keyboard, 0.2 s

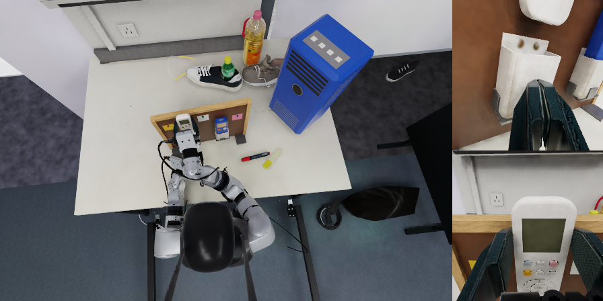R -144 717 338, -21 -5 98, 98 -1 21, 47. L -145 907 321, 33 -15 93, 91 -21 -35, 0. Camera 1004, -1 95 31, 100 1 0

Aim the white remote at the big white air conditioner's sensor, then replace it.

R> d2 r2 s20 q2 j2 x44 L> d1 r7 s13 q1
